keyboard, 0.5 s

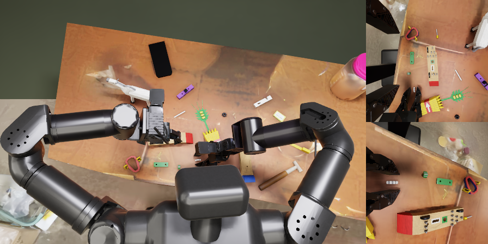R 78 1291 268, -50 87 -4, -9 -1 100, 33. L -74 1073 287, -1 100 0, 100 1 1, 103. Camera 1315, 1 95 32, 100 -1 0

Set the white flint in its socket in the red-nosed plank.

R> w1 x33
